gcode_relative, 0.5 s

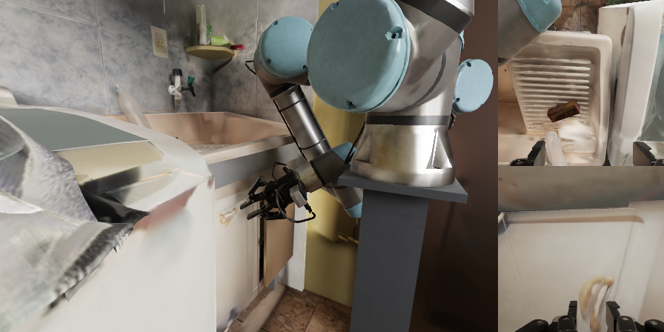R 345 151 400, 78 33 -53, 44 31 84, 32. L 374 270 964, 45 0 -89, -1 100 0, 88. Camera -3 688 660, 53 -82 -20, -84 -54 0

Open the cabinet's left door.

T1 G91 G1 X9.5 Y4.2 Z-4.3 A3.0 B-3.1 C-3.9 S32.4
